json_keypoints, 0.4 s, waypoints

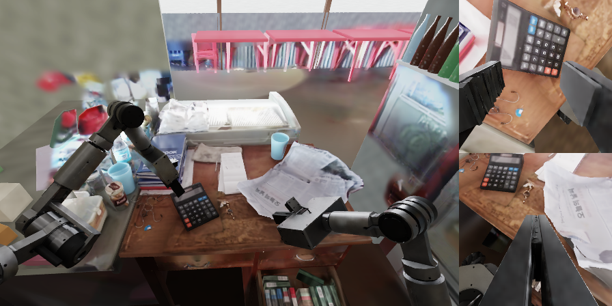R 536 -140 145, 56 44 -70, 62 -79 0, 0. L 665 178 132, 5 -29 -96, -73 -67 17, 59. Base. Head 0 38. Camera 167 -1 658, 79 0 -61, 0 -100 0
{"right": {"points": [468.7, -192.6, 229.2, 529.6, -132.2, 144.7, 541.9, -147.9, 144.7]}, "left": {"points": [658.8, 213.5, 246.8, 636.0, 152.1, 138.8, 693.1, 204.7, 125.6]}, "base": [0.0, 0.0, 0.000], "head": [0.000, 0.660]}

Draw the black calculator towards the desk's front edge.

{"right": {"points": [468.6, -192.5, 229.3, 529.4, -132.0, 144.7, 542.1, -148.1, 144.7]}, "left": {"points": [658.9, 213.4, 247.0, 636.3, 152.2, 138.9, 693.0, 204.5, 125.8]}, "base": [19.8, 4.2, -0.001]}
